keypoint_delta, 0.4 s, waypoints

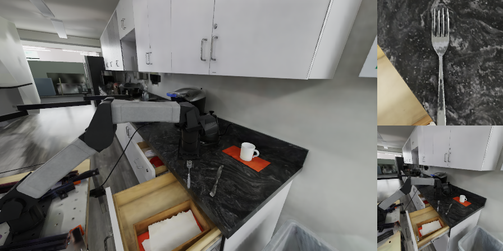R 11 367 475, 1 91 41, 100 1 -4, 39. Camera 664, 1 36 93, 100 -3 0

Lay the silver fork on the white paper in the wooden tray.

R505552547506500500497499500
